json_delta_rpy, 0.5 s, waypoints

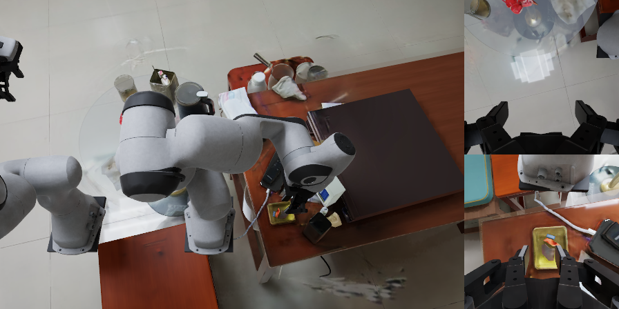R -28 -498 191, -16 31 -94, 99 10 -13, 34. L 292 359 370, 0 2 -100, -100 1 0, 85. Camera -391 -327 1260, 45 1 -89, 0 -100 0

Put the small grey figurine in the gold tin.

{"done": true}
